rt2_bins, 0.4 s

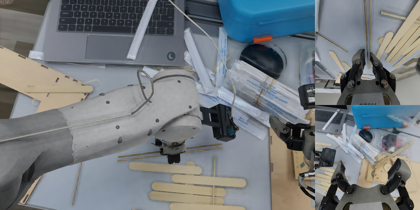R 454 -235 144, 81 13 -58, 16 -99 0, 126. L 420 7 16, 0 0 -100, -99 -14 0, 12. Camera 116 29 1023, 37 1 -93, 2 -100 0

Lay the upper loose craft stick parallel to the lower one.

0 128 128 128 128 128 128 0 137 151 146 128 127 138 227
